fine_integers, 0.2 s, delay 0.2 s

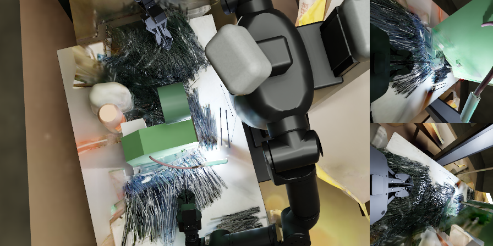R 230 -297 82, -20 61 -77, 95 31 0, 1. L 295 253 57, -9 -73 -67, -99 12 0, 4. Camera 306 282 1739, -4 -16 -99, -97 24 0
23046,-29684,8161,-14795,-20422,-5386,69,29512,25274,5729,16056,-18145,7088,416

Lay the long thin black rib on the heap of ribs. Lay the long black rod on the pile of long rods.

26190,-31825,7926,-13651,-21098,-5041,0,32978,25307,5712,16858,-17547,7546,0
